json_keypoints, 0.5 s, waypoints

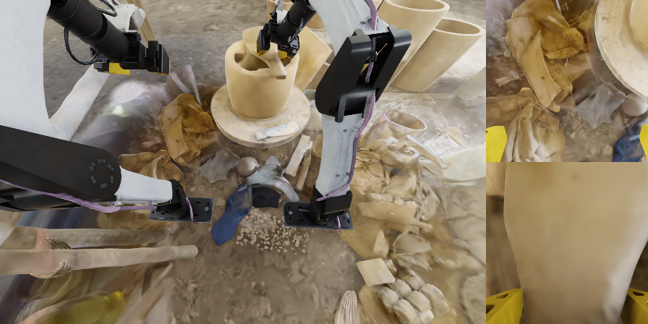R 486 -60 424, 36 41 -84, 23 -91 -34, 65. L 280 270 501, 49 1 -87, 0 -100 -1, 94. Camera -97 -8 737, 46 5 -89, 5 -100 -3
{"right": {"points": [443.3, -108.9, 524.7, 476.6, -21.2, 438.6, 496.2, -99.0, 409.3]}, "left": {"points": [221.2, 268.9, 605.5, 279.9, 213.2, 500.0, 280.0, 327.6, 501.7]}}

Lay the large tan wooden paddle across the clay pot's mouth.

{"right": {"points": [442.7, -99.7, 519.8, 481.1, -25.2, 430.9, 493.0, -65.5, 413.9]}, "left": {"points": [221.1, 268.9, 605.5, 279.9, 213.2, 500.1, 280.0, 327.6, 501.7]}}
